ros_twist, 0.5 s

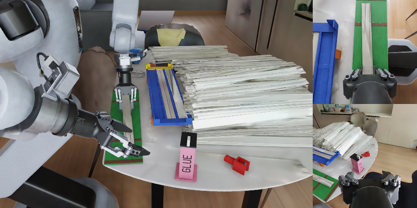R 299 -432 236, 73 35 -59, 42 -91 -2, 90. L 252 53 23, 1 -26 -97, -100 -6 1, 33. Camera 300 -928 604, 7 87 -48, 100 -7 1

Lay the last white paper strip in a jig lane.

right_twist: {linear: {x: 0.000, y: 0.000, z: 0.000}, angular: {x: 0.00, y: 0.00, z: 0.00}}
right_gripper: {position: 0.090}
left_twist: {linear: {x: 0.044, y: 0.057, z: 0.156}, angular: {x: 0.00, y: 0.00, z: 0.01}}
left_gripper: {position: 0.025}
